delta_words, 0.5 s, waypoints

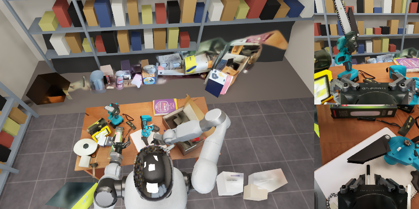R -65 1347 517, -48 86 16, 19 -7 98, 23. L -278 1216 548, 5 25 97, 100 0 -5, 102. Camera 1393, -1 83 56, 100 1 0

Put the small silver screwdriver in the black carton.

R left 14 down 26 away 2 cw 1 close 23
